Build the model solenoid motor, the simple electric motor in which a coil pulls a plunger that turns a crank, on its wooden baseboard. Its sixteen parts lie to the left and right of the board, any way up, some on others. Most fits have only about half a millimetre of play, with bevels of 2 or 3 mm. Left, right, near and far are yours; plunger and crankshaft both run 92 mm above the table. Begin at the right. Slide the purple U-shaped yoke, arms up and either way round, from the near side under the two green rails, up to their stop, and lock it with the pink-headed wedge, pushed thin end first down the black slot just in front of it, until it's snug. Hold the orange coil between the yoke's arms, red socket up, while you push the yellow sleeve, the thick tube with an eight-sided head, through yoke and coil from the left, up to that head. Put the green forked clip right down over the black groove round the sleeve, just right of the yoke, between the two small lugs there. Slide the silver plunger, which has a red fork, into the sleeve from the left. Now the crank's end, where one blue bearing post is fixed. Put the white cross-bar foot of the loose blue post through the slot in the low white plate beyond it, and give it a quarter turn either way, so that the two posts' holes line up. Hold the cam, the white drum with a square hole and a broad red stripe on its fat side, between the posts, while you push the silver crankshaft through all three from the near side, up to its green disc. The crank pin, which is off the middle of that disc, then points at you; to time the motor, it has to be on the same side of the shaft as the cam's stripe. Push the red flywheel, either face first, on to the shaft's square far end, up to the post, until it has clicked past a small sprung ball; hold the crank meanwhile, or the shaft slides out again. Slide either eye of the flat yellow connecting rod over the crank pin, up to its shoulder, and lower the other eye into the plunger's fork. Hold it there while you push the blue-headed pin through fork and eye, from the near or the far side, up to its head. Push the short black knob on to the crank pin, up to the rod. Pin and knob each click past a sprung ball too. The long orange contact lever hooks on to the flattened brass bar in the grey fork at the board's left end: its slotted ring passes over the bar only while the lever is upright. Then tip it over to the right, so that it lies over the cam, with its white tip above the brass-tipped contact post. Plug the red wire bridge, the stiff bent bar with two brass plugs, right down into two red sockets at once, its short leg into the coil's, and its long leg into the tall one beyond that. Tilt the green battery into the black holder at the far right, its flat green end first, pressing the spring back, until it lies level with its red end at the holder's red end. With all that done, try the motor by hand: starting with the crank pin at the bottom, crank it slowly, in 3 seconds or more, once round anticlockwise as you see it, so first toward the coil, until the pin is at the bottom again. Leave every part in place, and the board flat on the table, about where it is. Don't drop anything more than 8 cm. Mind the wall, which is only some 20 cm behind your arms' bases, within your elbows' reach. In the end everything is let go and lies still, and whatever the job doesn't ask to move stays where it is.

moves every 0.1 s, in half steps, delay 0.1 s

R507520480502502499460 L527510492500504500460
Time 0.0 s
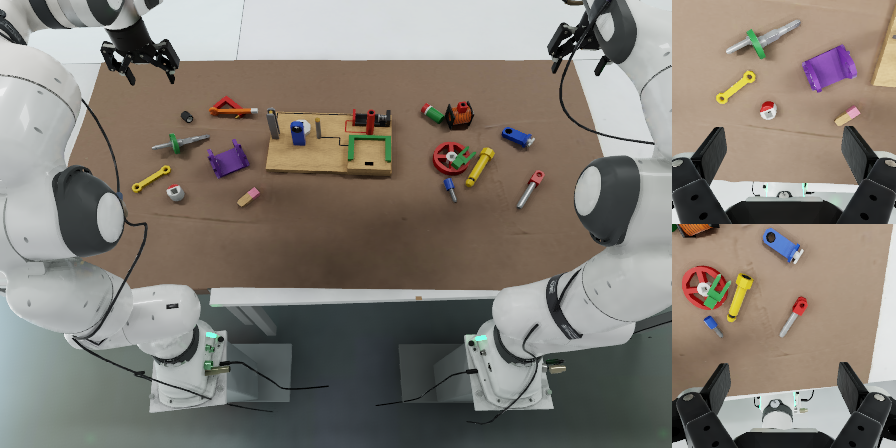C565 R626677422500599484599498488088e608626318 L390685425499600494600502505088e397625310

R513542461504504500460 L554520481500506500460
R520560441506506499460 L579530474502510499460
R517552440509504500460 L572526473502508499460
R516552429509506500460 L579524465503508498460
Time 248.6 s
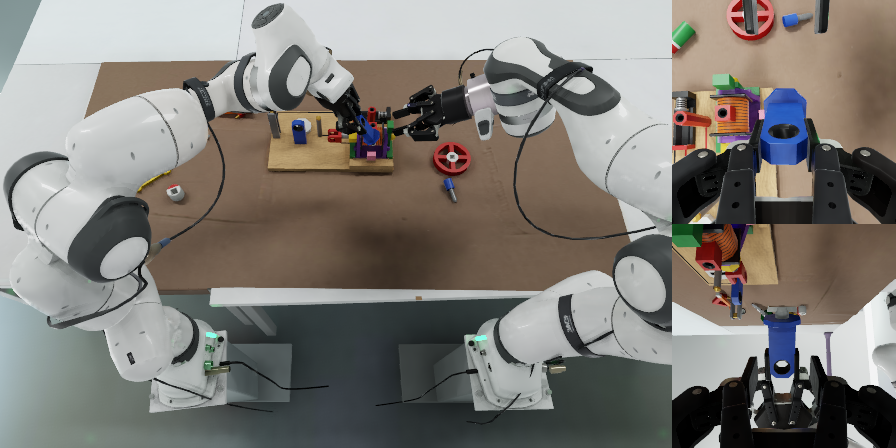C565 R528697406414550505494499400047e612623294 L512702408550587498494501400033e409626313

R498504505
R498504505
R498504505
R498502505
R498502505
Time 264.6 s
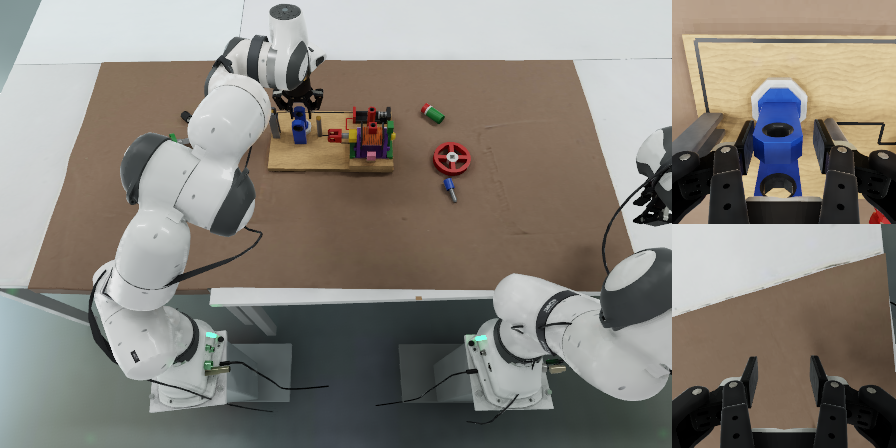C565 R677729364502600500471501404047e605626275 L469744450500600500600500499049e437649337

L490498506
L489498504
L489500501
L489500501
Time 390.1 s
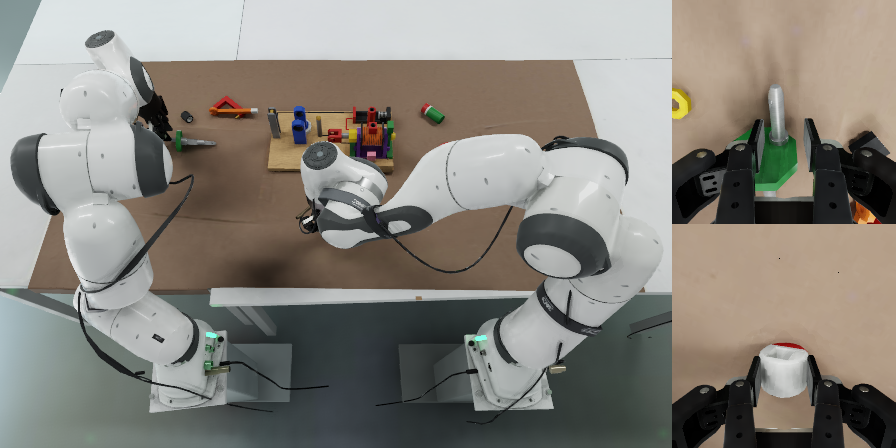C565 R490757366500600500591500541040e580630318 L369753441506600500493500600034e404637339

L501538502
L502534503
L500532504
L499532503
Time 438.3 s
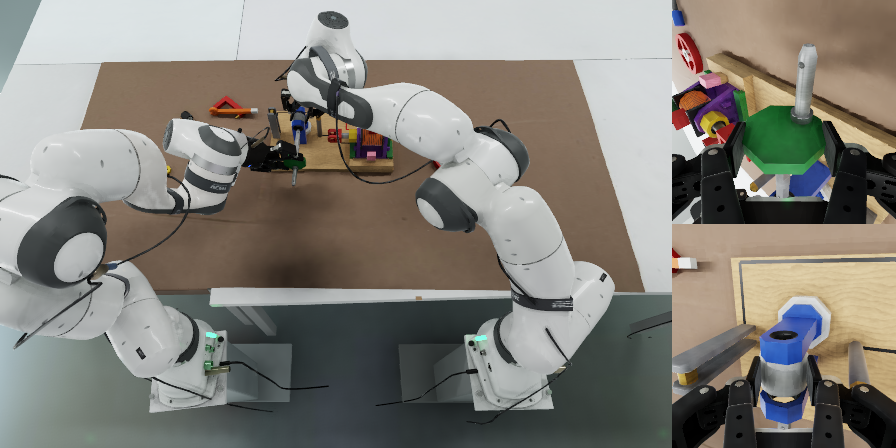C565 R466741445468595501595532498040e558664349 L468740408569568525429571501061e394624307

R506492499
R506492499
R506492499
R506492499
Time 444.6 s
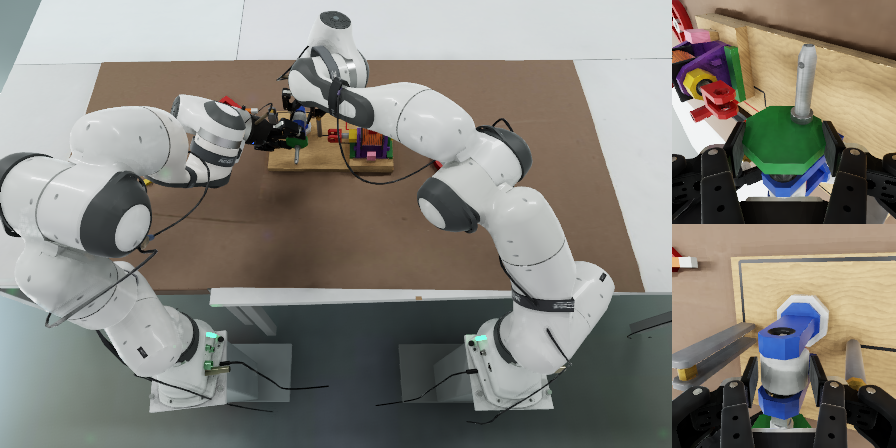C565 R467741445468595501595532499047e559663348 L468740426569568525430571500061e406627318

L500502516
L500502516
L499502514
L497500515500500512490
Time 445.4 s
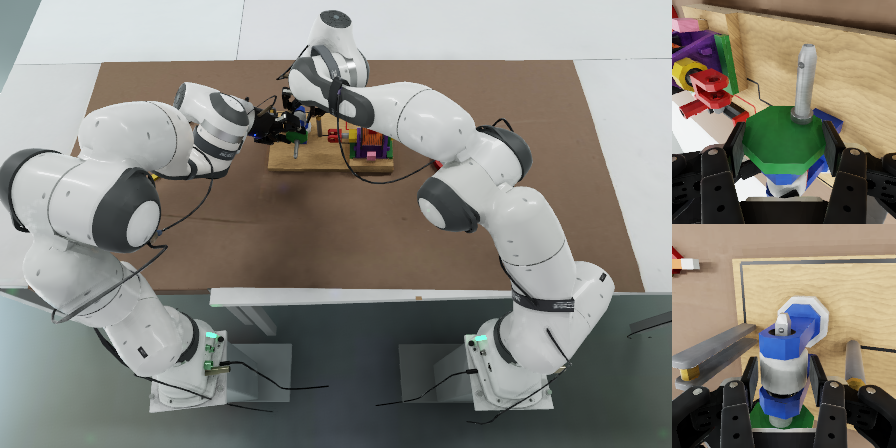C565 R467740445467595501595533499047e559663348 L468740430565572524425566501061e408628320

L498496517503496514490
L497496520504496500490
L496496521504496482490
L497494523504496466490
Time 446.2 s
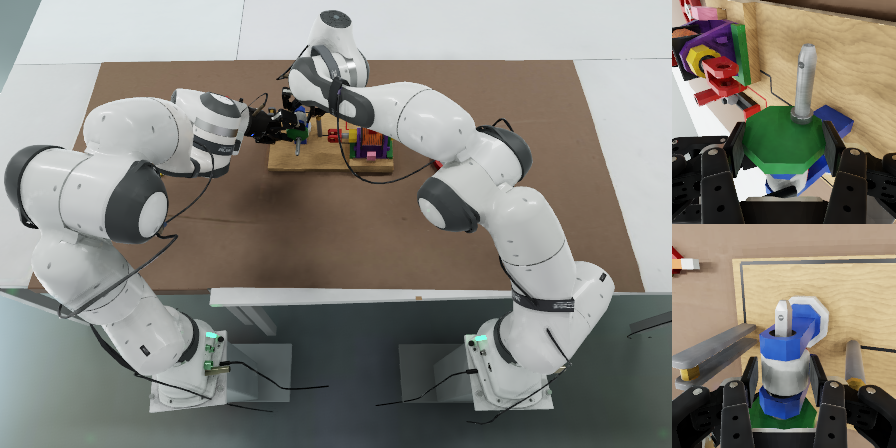C565 R467740445467595501595533499047e559663348 L469740432574563524435576499061e409629323

L494496526505496513490
L493496529508496530490
L492496527505496538490
L492496523505496541490
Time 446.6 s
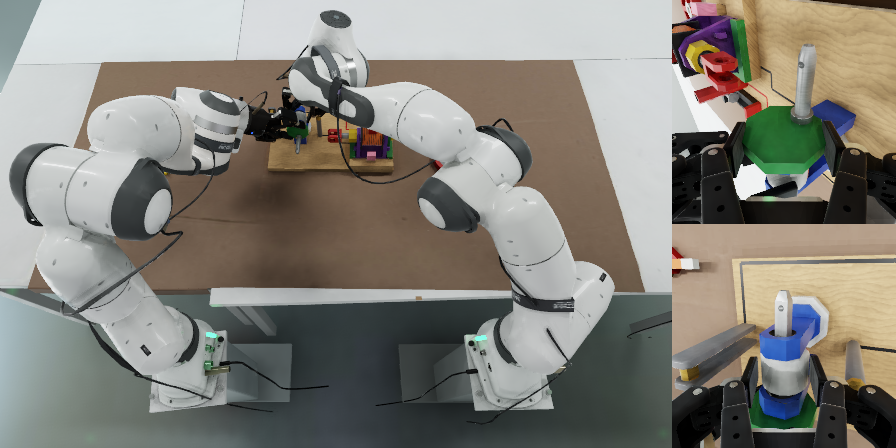C565 R467740445467595501595533499047e559663348 L469740435573564524434575500061e410630324

L500500500500500500490
L500500500500500500490
hold
hold
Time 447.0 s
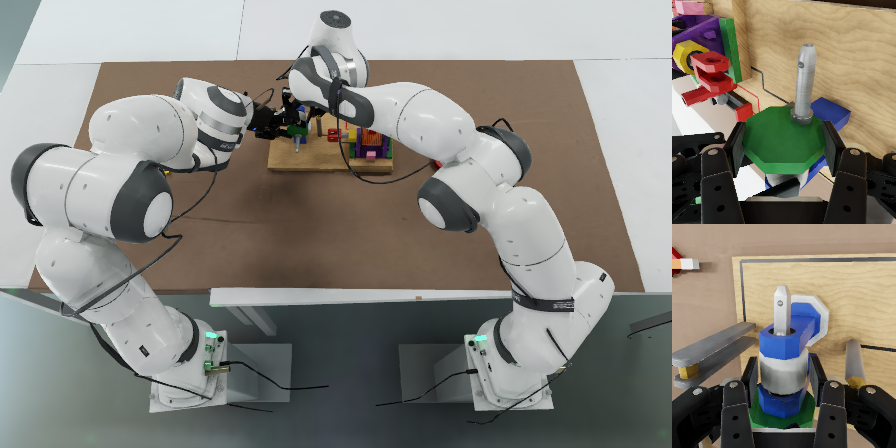C565 R467740445467595501595533499047e559663348 L469740435569569523429571499061e411630323

hold
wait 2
R502500499500500500505 L500500500501500502520
R502500499500500500505 L500500500501500502520
R500500500500500500505 L500500500501500502520
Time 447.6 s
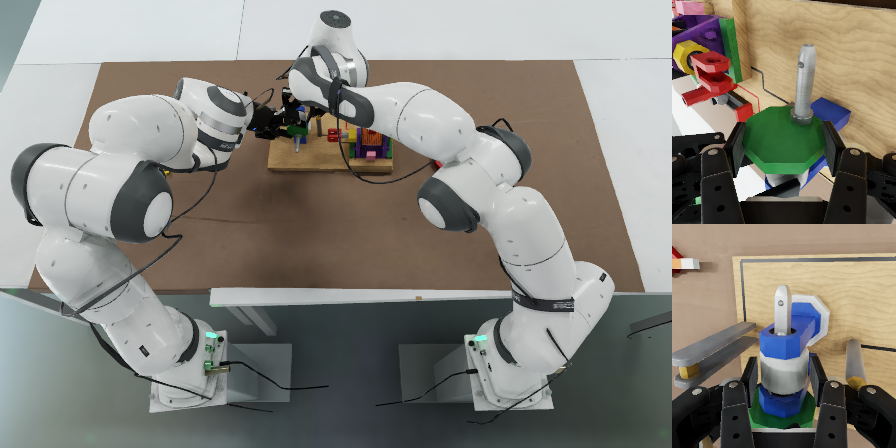C565 R467740445467595501594533499049e559663348 L469740435569569523429571499064e411630323

L500502500501500502513
hold
L500504496
L500504496
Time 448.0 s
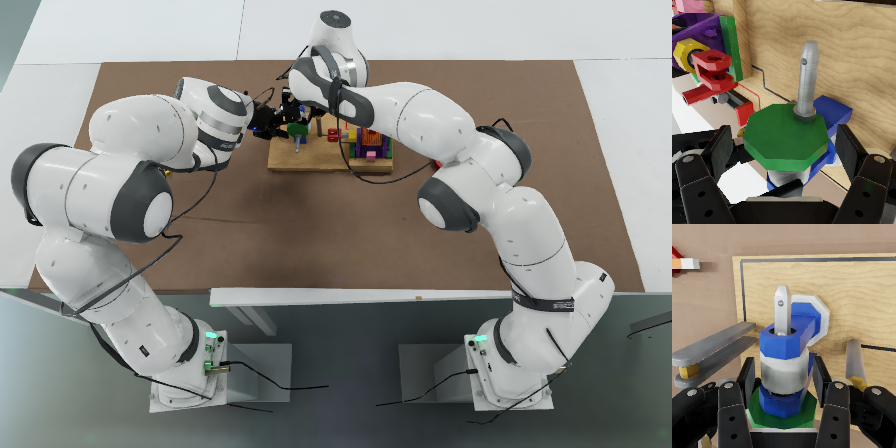C565 R467740445467594501594533499052e559663348 L469739436569569524429571499080e411630323

L498504497
L498504497
L498504497
L498504497
L498502497
L498502497
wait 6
L483480494
L468464488
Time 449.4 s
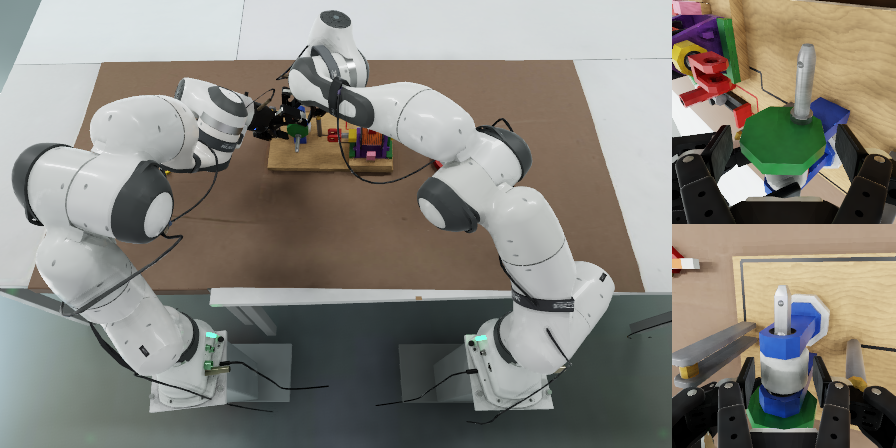C565 R467740445467594501594533499052e559663348 L468740435568570523428570500080e411630323

L448446481503508501500
L437430473504514500500
L440432467508528502500
L450440464511538503500
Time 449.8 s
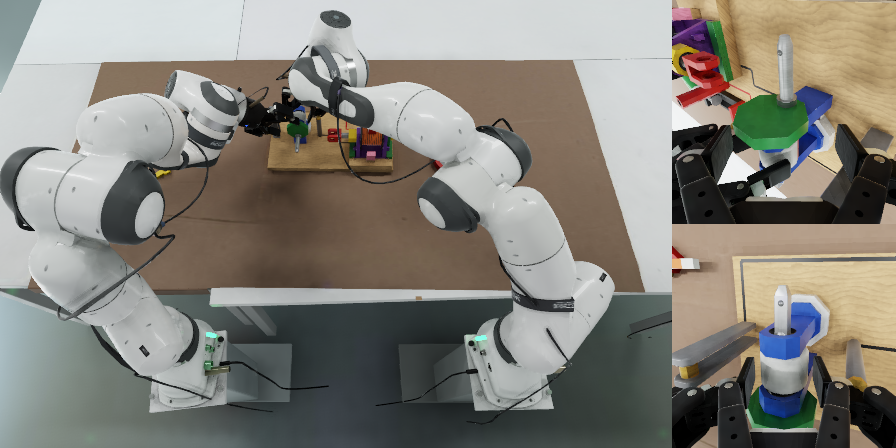C565 R467740445467594501594533499052e559663348 L462737435565573522425566506080e407629321

L457454464512544505500
L462466469513548507500
L463472475514550508500
L462472482517552509500
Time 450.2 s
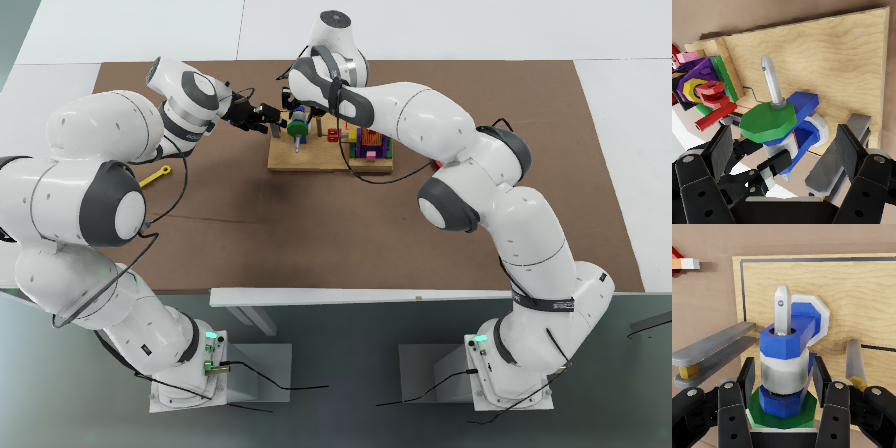C565 R467740445467594501594533499052e559663348 L455733430565575512425560527080e402627319

L462470485517552509500
L460472486517552511500
L458474487517552511500
L458476487516552512500
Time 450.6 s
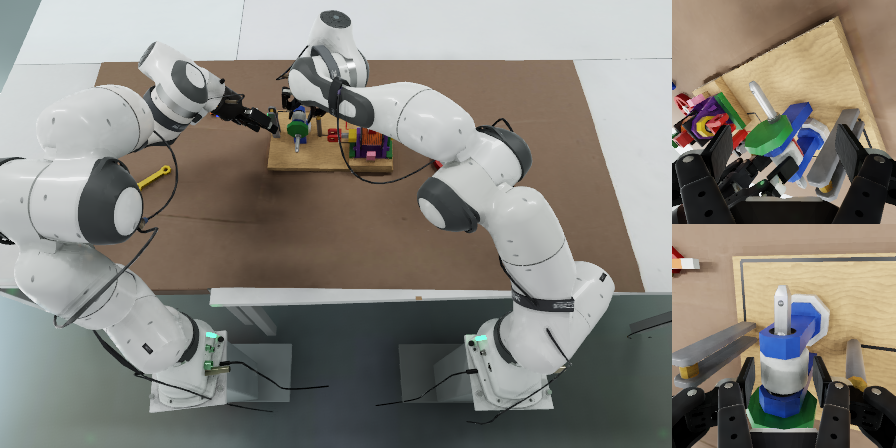C565 R467740445467594501594533499052e559663348 L449731427560580502431551551080e401627319

L456478488516552512500
L456480488516550512500
L454482487516550512500
L454484487514550513500
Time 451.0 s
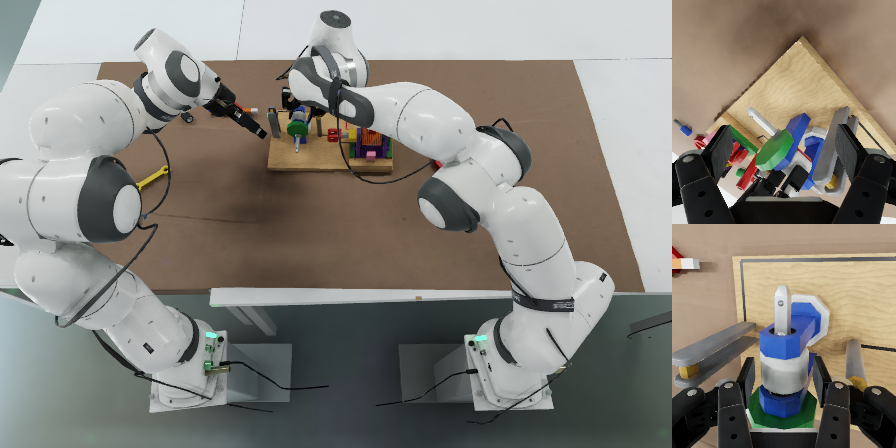C565 R467740445467594501594533499052e559663348 L443730425553585494444540572080e400627319

L453484485514552513500
L453484485514552513500
R509478500 L455484484514552513500
R518454499 L455484484513552511500
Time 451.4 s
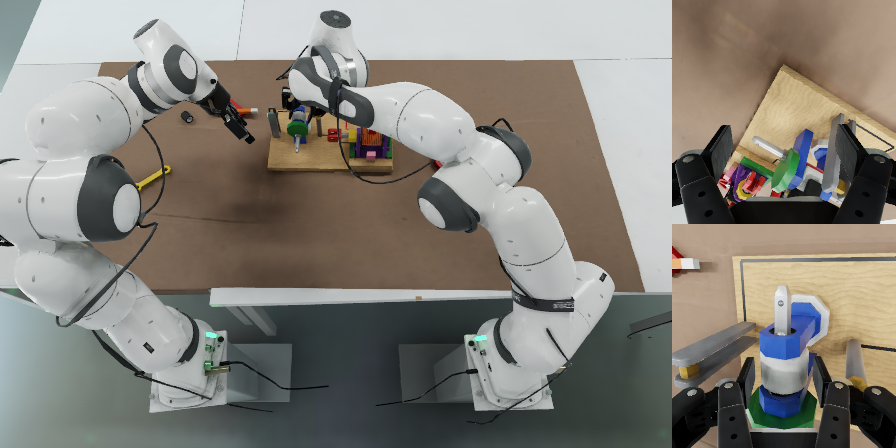C565 R467740445467594501594533499052e559663348 L436730423543590489462529588080e400627319

R532434484 L459482484513548511500
R546420468 L461482483512544509500
R552426457 L468480484508536507500
R566442438 L474478482507532505500
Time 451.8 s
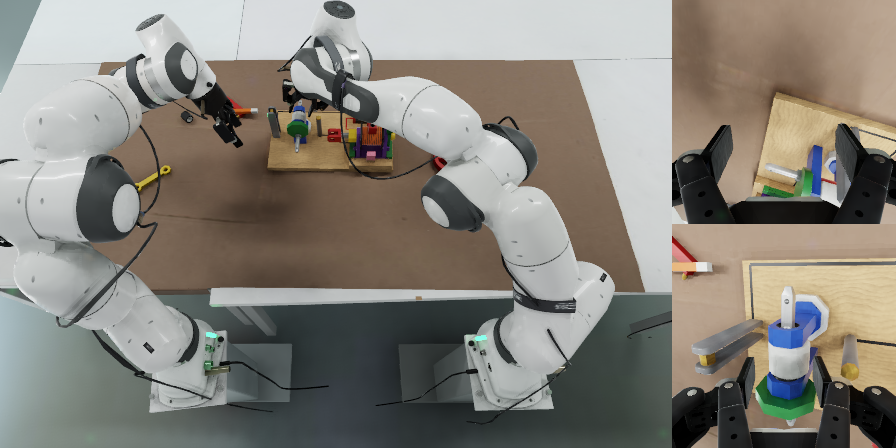C565 R468733445466594501594534499052e561659347 L430731422533594487483519597080e400627319

R579460424 L476478481507532505500
R588472412 L478480480507532505500
R578482422502498495500 L484480479506526503500
R586486425502504492500 L487482477506526503500
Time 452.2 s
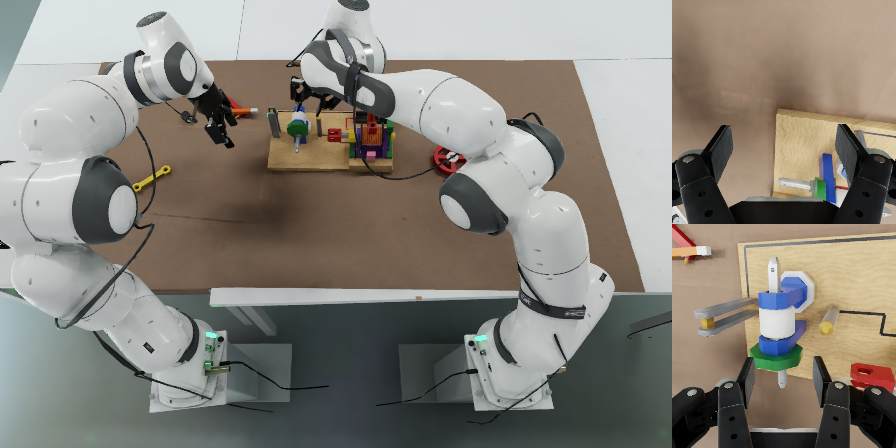C565 R475725438465594500594535497052e566649341 L426731422526596487497514599080e399627318

R594490430504508491500 L486484476506528503500
R602492429503514489500 L485486474507530505500
R589494439501514490500 L488486475506524503500
R594494439501518490500 L491486475508524502500
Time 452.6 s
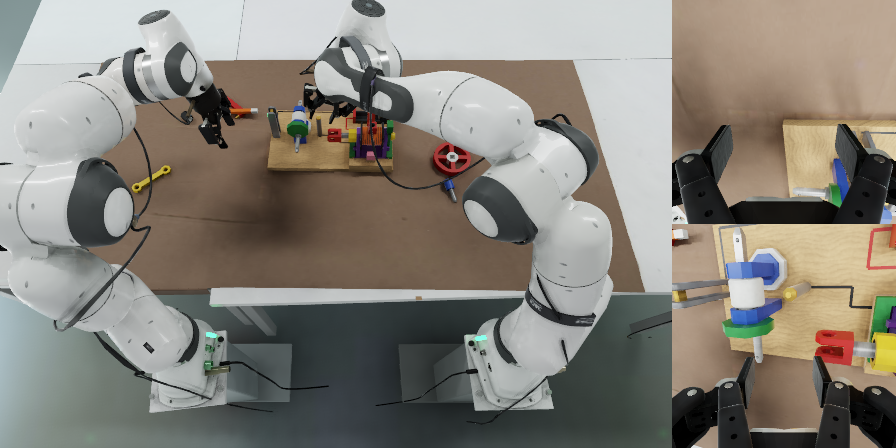C565 R484724431468595500594532495052e572641334 L423730421521597487509511599080e398626317

R599496440500524488500 L489488476509526504500
R607498441499528487500 L487488477511530503500
R592498447499524489500 L492488477508524502500
R595500449500524491500 L492488477508524502500
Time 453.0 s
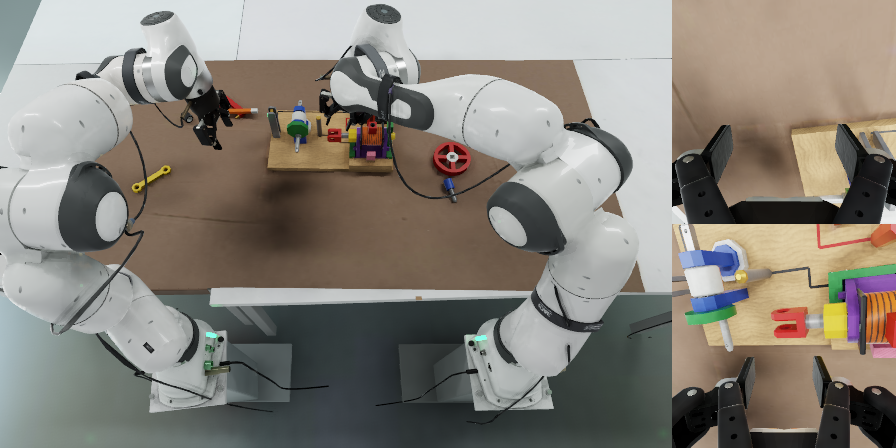C565 R496723424473596501595527483052e579634327 L420730420514598489523508597080e397626315

R599502452500526491500 L490490478509526504500
R608506451500528488500 L490490478512530505500
R592506456501522490500 L493490479510524501500
R593506457500524491500 L495488478508526502500
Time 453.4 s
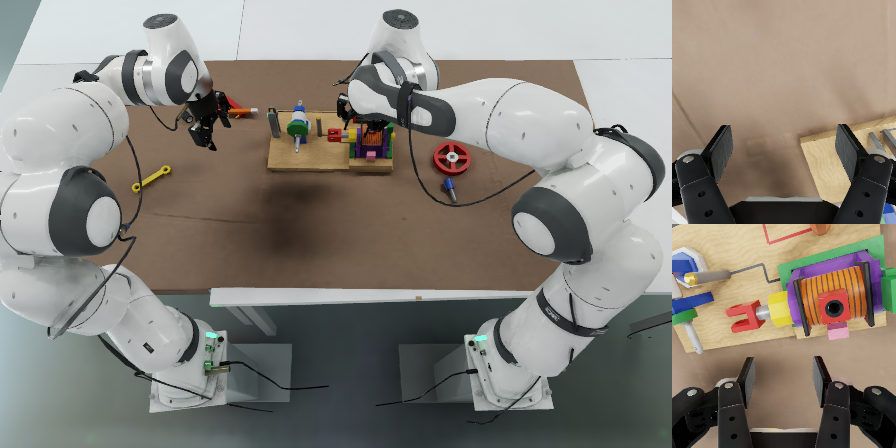C565 R509723420478598502593521471052e586630321 L418730419509599492535505594080e395625313

R597508460500526491500 L492488477509528504500
R607512461499528489500 L491488480510530506500
R592510465500522491500 L496490480508524502500
R594512468500522491500 L496490480510524501500
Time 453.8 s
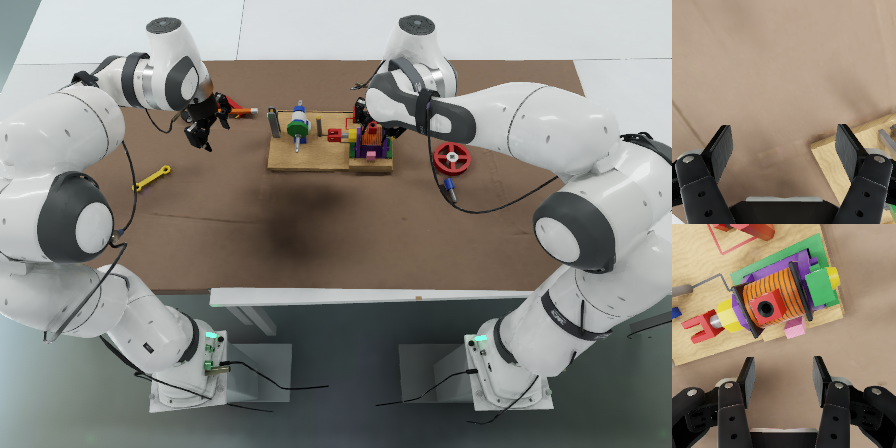C565 R520724417483599502590516460052e592627317 L416730419504600495547503588080e393625310

R600514470500524491500 L493490479511526503500
R610518471499528489500 L491488480512530505500e477496458
R595514472500524491500 L495488478508524502500e479496462
R596516474500524491500 L496488480504516500500
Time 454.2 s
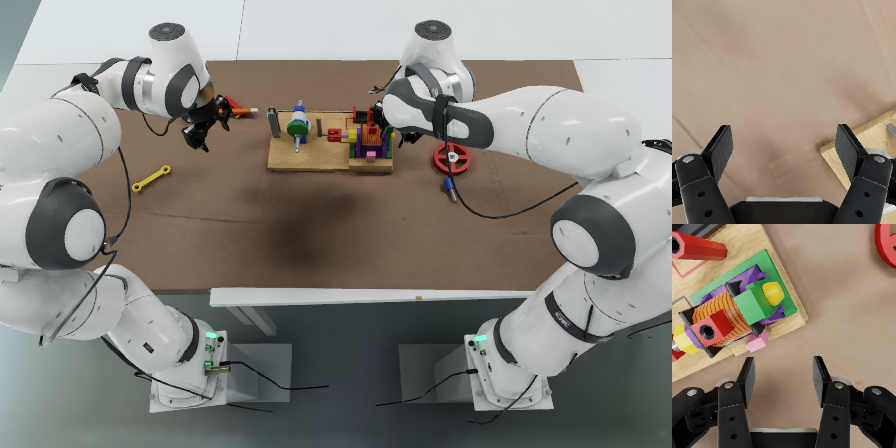C565 R532727415488599502586511450052e596625314 L415730418500600499558501581080e392624308

R599518477499524489500 L493488483502508499500
R607522479496528489500 L492490486
R591520479497522490500 L493490488
R591522483497522490500 L493490488
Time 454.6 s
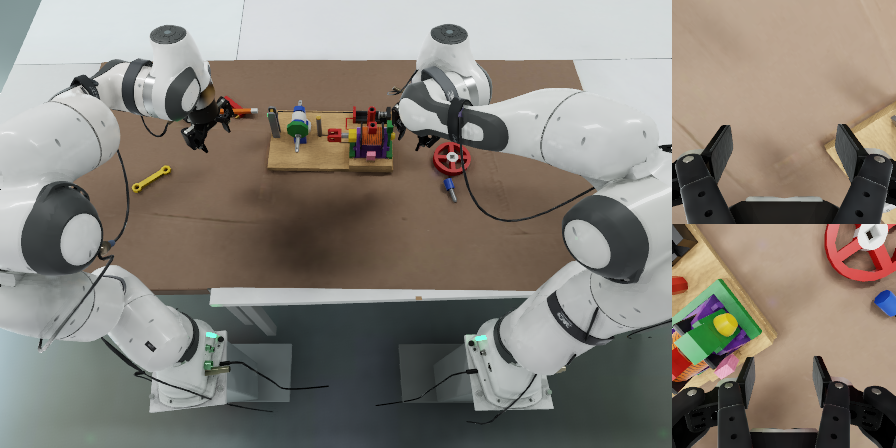C565 R545729415493600502579506439052e600625313 L415730418499600500562500578080e391624306

R593526487497522490500 L493490488
R602530489497524490500 L496492489
R587524488498518492500 L498494492
R587528495499514494500 L500498496
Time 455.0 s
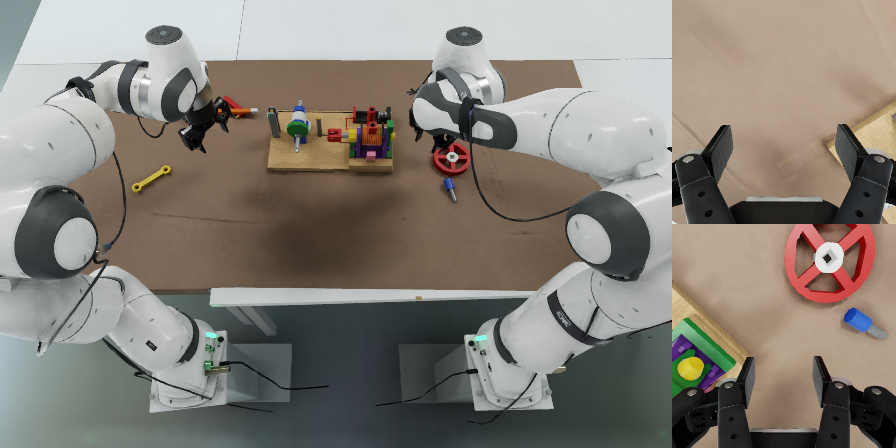C565 R557733416497600500572502431052e601625313 L414729416500600501563499578080e390624305

R584532503500510496500
R588538510502506495500
R587546520
R576550526
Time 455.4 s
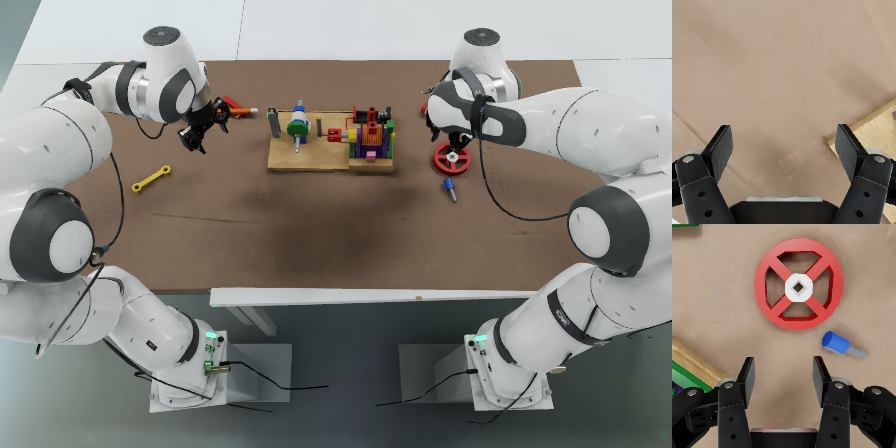C565 R568736418499600499568500426052e603625313 L414728416500600501563499578080e389624304

R565548526
R549548523
R535546517
R526540513
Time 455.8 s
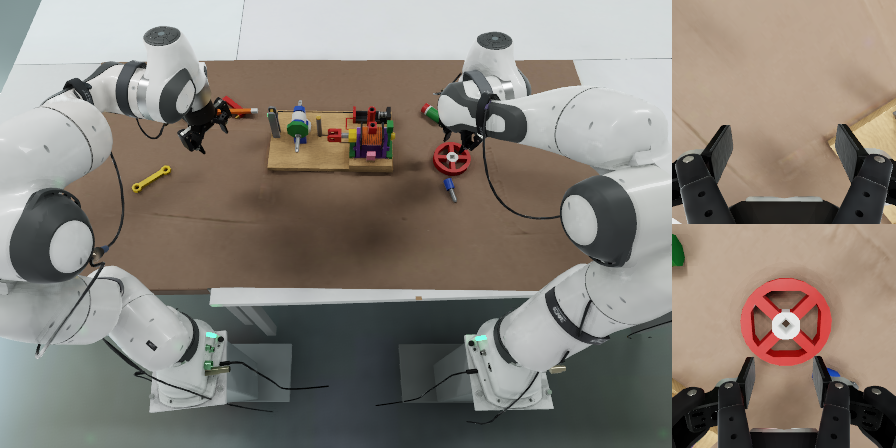C565 R577742422500600499567499426052e602626316 L414728416500600501563499578080e389624304

R519534510
R513530507 L500502504
R509530504 L500502504
R505530502 L500502504
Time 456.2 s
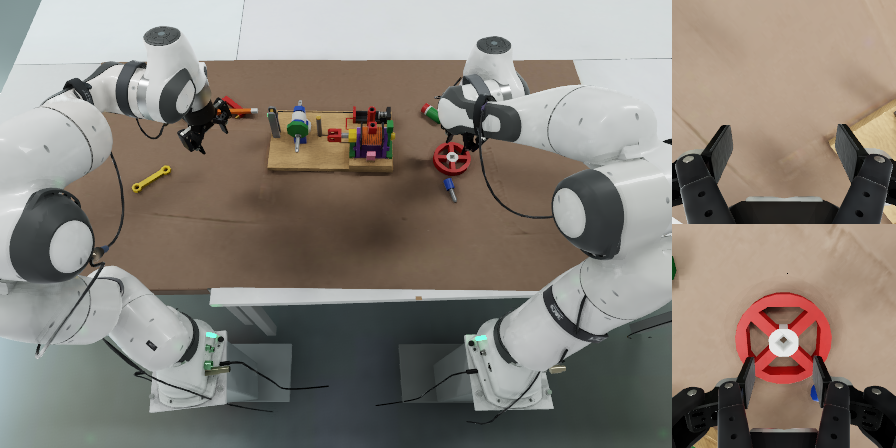C565 R579745424502600500568498427052e600626319 L414728415500600501563499578080e389624304

R504530500 L500502504
R503528498 L500502504
R503524498 L500500504
R504518495 L500500504
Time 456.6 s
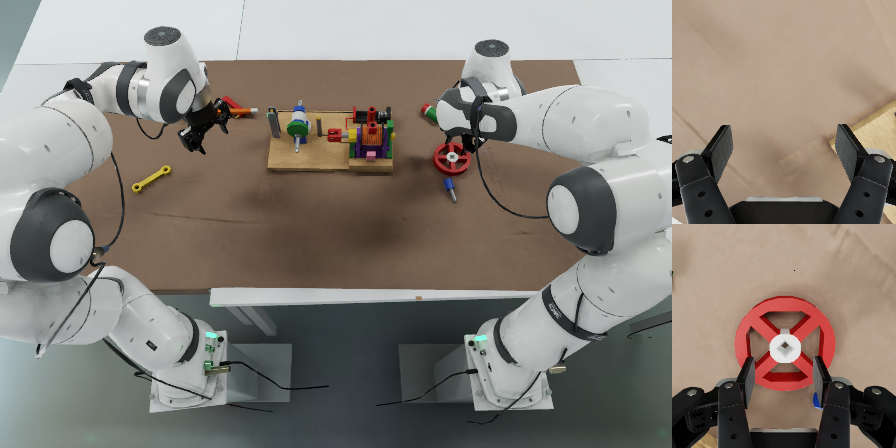C565 R579748424502600500568498427052e599627321 L414729415500600501563499578080e389624304

R504514495 L500498504
R504512495 L500498504
R504510495501498506500
R504510495
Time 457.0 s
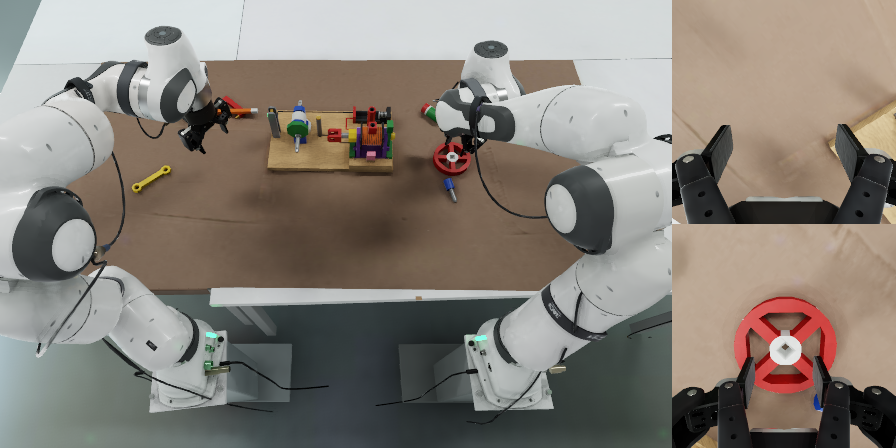C565 R579749424502600500568498427052e598627321 L414729416500600501563500578080e390624304

R506510494
R503508494
R499504494
R498500497
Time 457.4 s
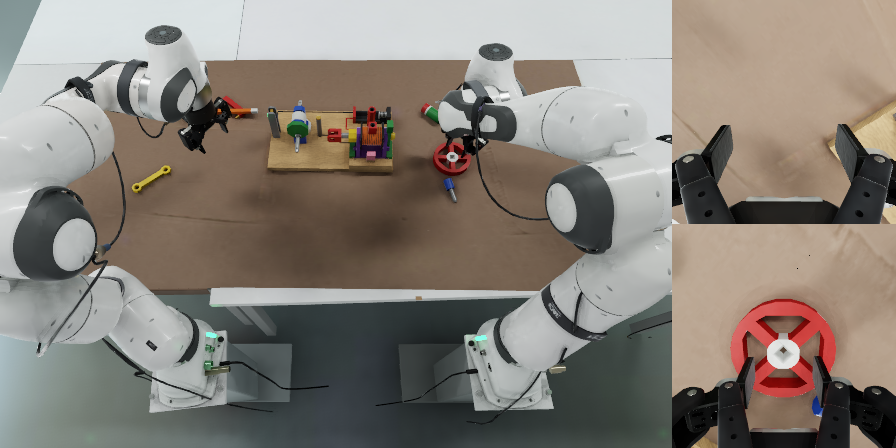C565 R580750424500600500569500427052e599627321 L414729416500600501563500578080e390624305

R496496497
R497496499
R497496499
R497496499
R497496499
R497496499
R497496499
R497496499
R497496499
R497496499
R497496499
R497498499
hold
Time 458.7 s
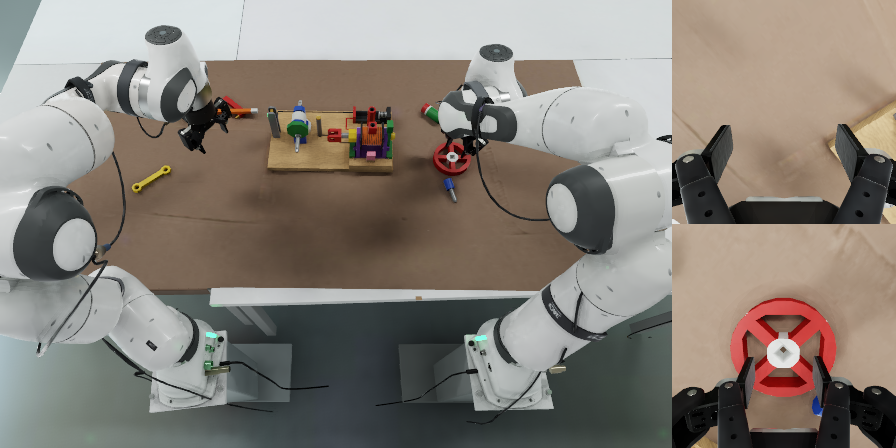C565 R580750424500600500569500427052e599627321 L414729416500600501563500578080e390624305

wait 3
R501518497
R501530497499504498500
R501542497
R501540502
R501542506
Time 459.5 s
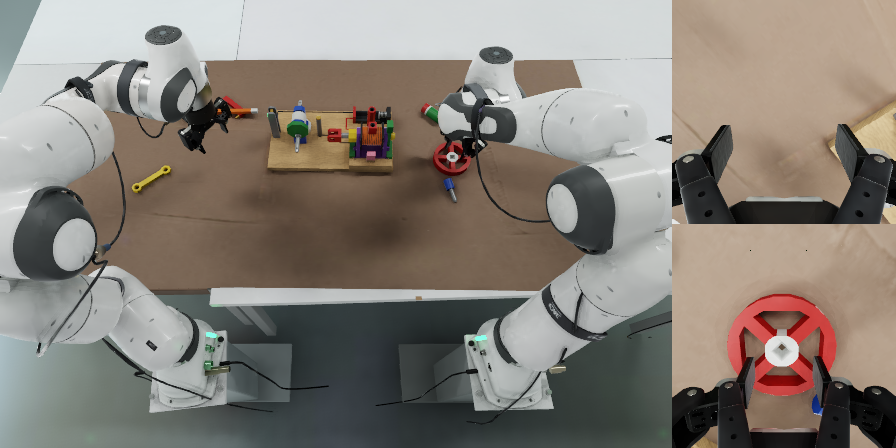C565 R579752423499600500568500427052e599627321 L414729416500600501563500578080e390624305

R502540508
R503540510
R503540510
R503538510
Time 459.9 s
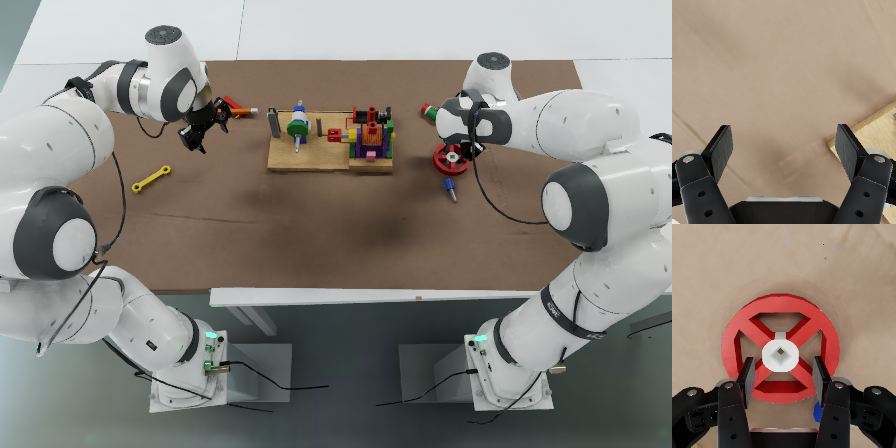C565 R579755422499600500568500426052e598628322 L414729416500600501563500578080e390624305

R503538510
R503534510
R505528509
R505524509
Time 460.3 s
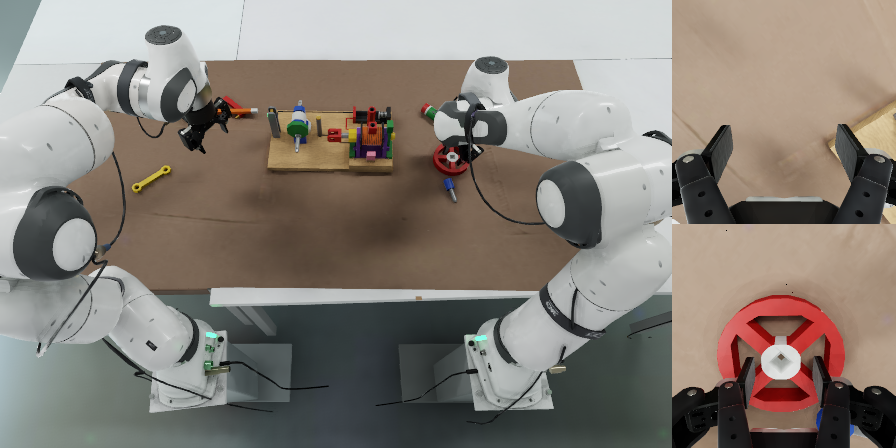C565 R579758423499600500567500426052e596628324 L414729416500600501563500578080e390624305

R505520509
R505518509
R504518507
R504516507
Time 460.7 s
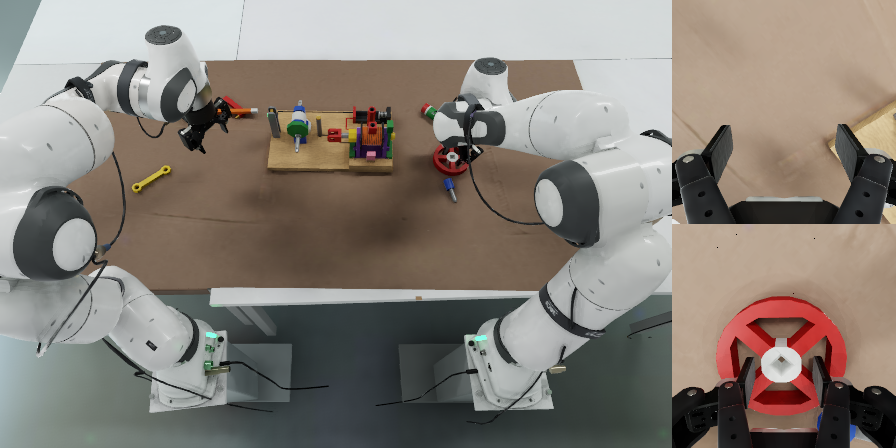C565 R579759423500600500567500426052e596629324 L414729416500600501563500578080e390624305

R503512505
R502506503
hold
R500496504
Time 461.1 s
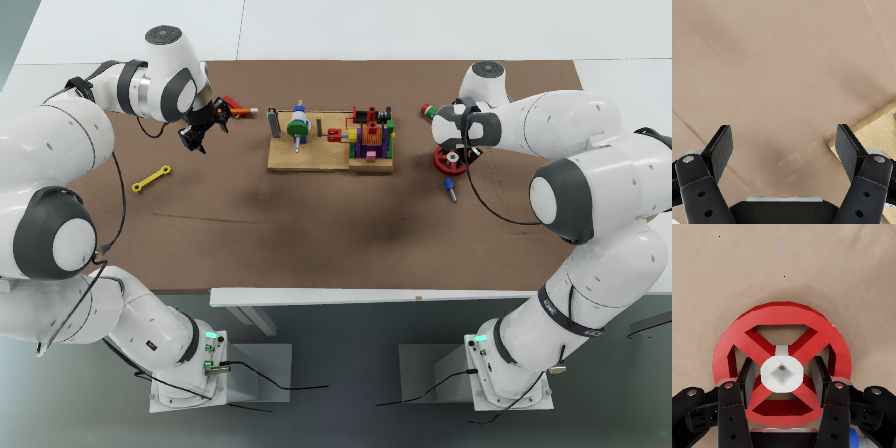C565 R579761423501600500568499426052e595629326 L414729416500600501563500578080e390624305

R500494504
R499496503
R501496502
hold
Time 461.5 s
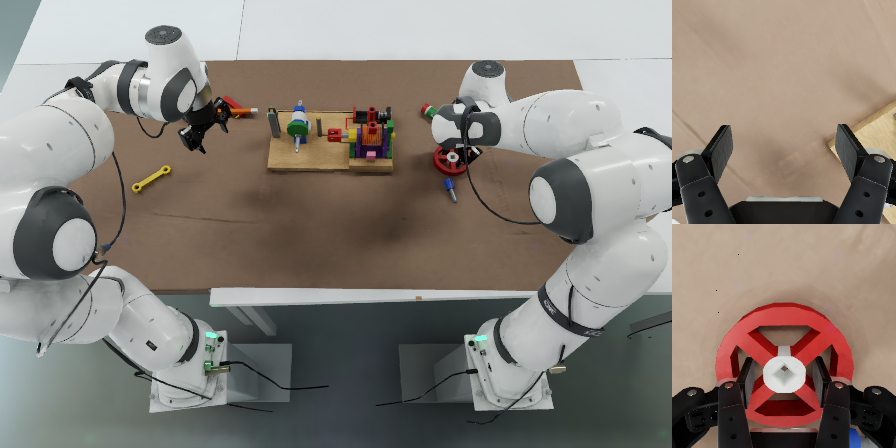C565 R579761424501600500568500426052e595629326 L414729416500600501563500578080e390624305

hold
R502500499498500501460
R501500497498500501460
R501500497498500501460
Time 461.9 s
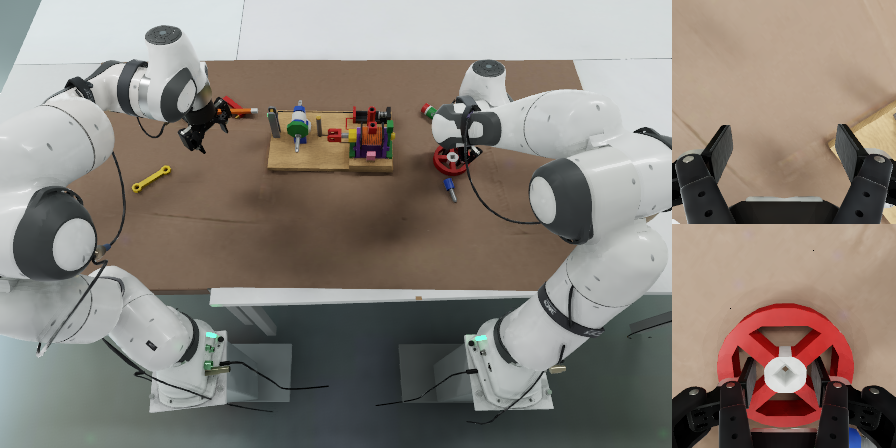C565 R579760424500600500568500426044e595629326 L414729416500600501563500578080e390624305

R500500496498500501462
R499500498500500500462
R499500498500500500462
hold
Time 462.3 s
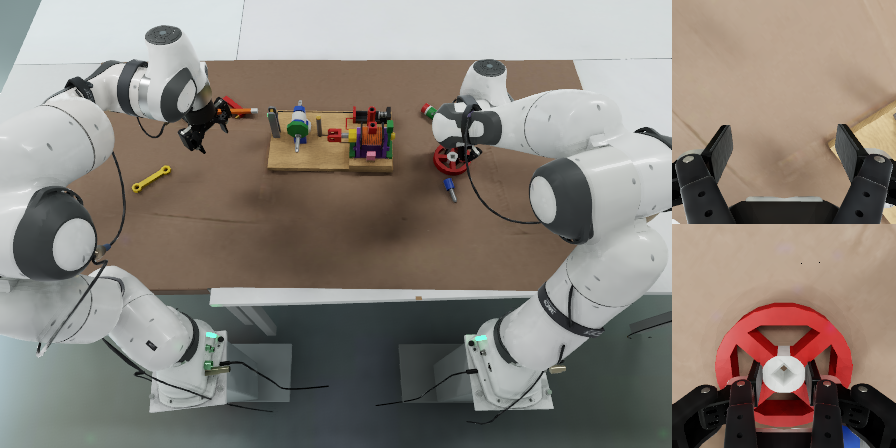C565 R580760424500600500568500426039e595629326 L414729416500600501563500578080e390624305

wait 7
L518484520505508493500
L536468540507518484500
L542460550508524482500
L546452557512528480460
L546450559512532480460
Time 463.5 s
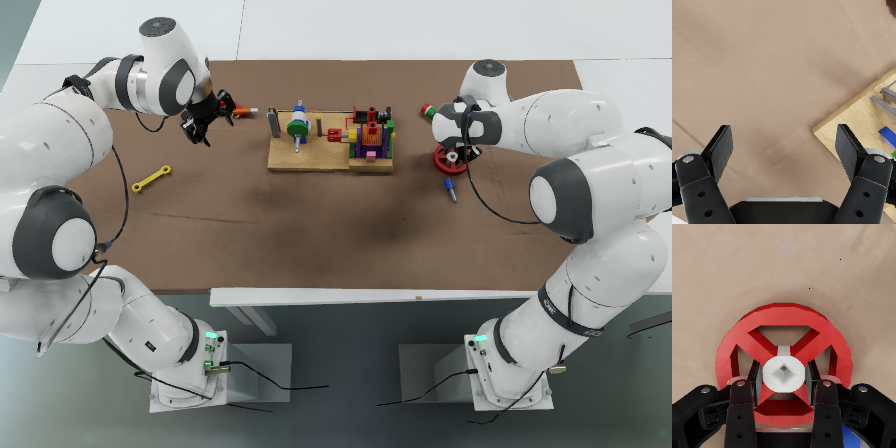C565 R579760424500600500568500426039e595629326 L419723420508600503567492574080e390624305

L542458555511530483460
L545454548511530483475
L548452542509530483490
L543456536508528486500
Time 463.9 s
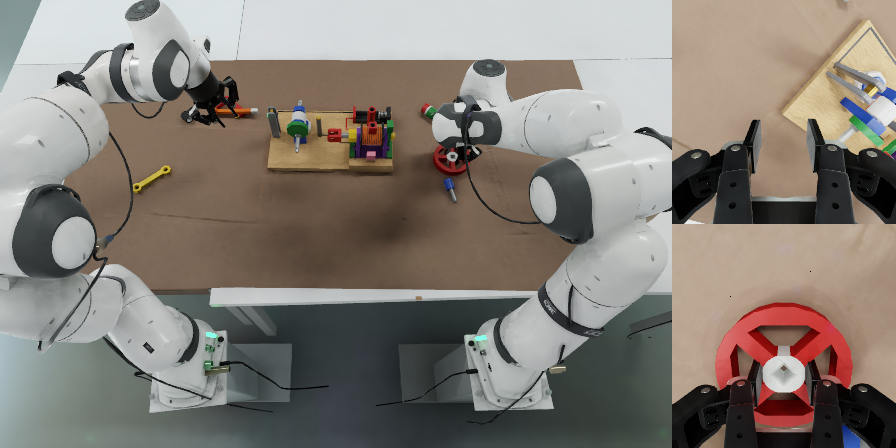C565 R579760424500600500568500426039e595629326 L427714425521597507575479563039e390624305

L546450529510530485500
L549446523511532483500
L542454518510528485500
R496472497 L547446506511532483500
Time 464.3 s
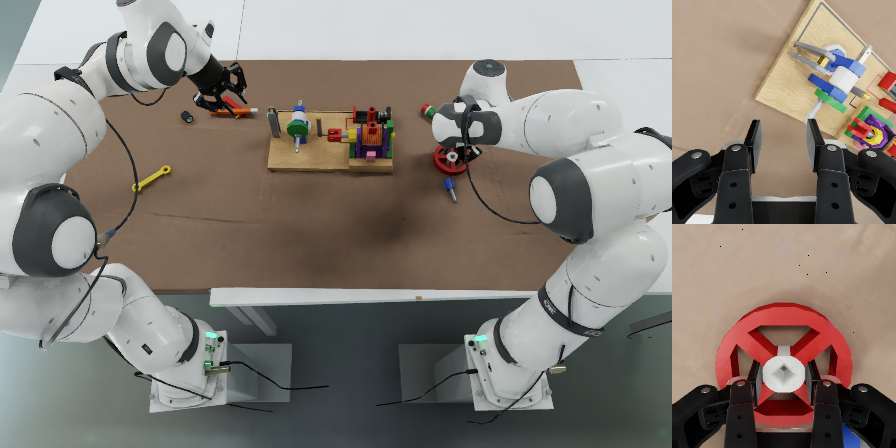C565 R579760424500600500568500426039e595629326 L435705428532594508580468551039e390624306

R494442497499502503490 L553438493513536479500
R479416496498506508490 L554438481512536477500
R466396496500508512490 L546442472513532479500
R457386497499512514490 L538448465513528479500
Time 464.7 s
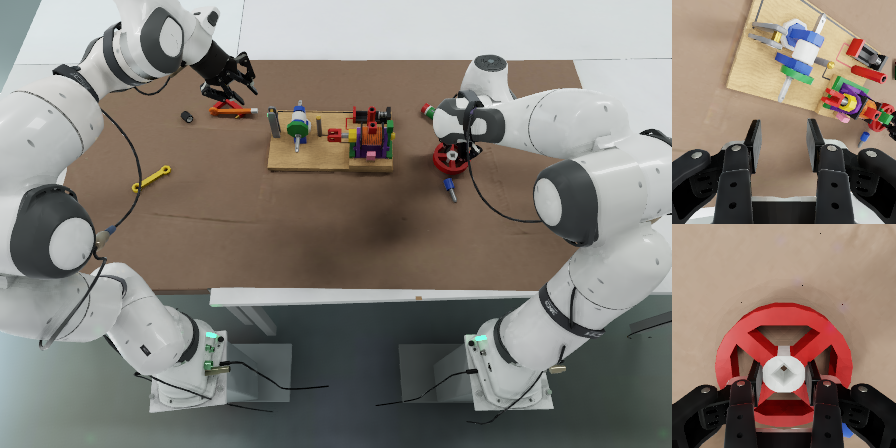C565 R578756423498600498567500426039e596628324 L444696427544590507583457536039e389624306

R461408496501512513490 L525462470511522483500
R453416494499512514490 L522470462509522483500
R445422492499514514490 L525478454511524483500
R438418491497514515490 L530480447510526481500
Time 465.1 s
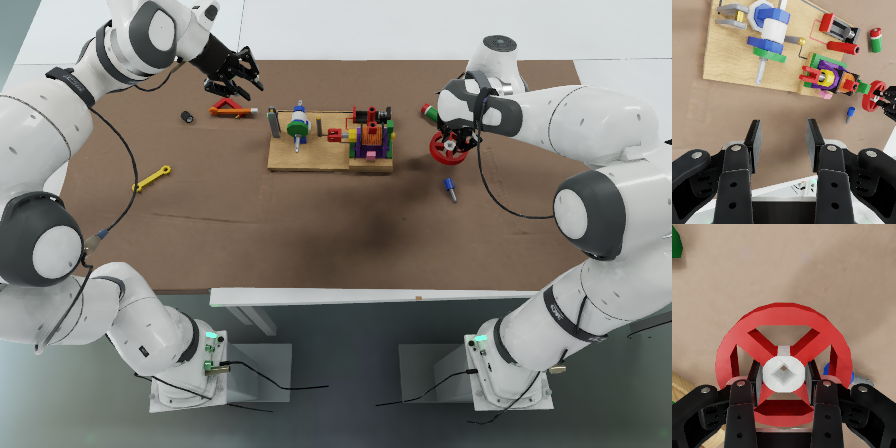C565 R573743422492600497565503424039e601626318 L449689423552585505582449524039e386624303

R446430493498512513490 L524486452509520483500e472502465
R442430494499512514490 L520492445509520483500
R436430492499514514490 L519496439511522483500
R428424490497516515490 L520498429512524480500
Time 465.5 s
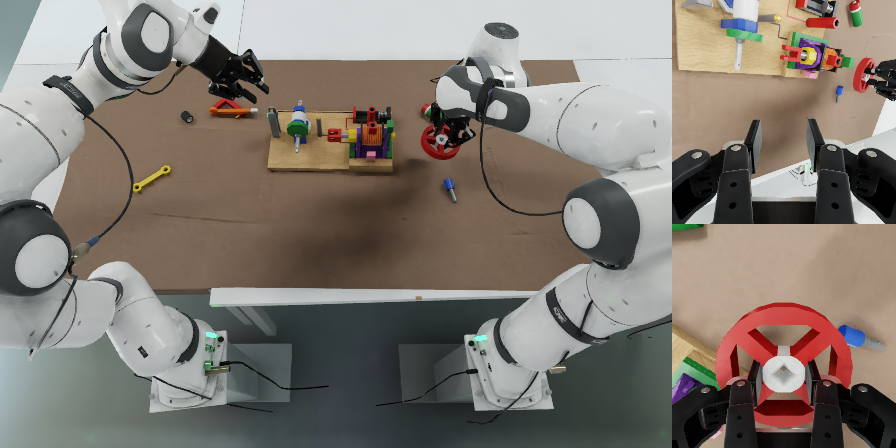C565 R564735420485599496561506421039e602625315 L454686417559581502580441514039e383625300

R441434492498514513490 L514500439511520483500
R437434489499512514490 L515506441510518485500
R432436490499514514490 L518510442511516487500
R423434486497514515490 L522514442511516487500
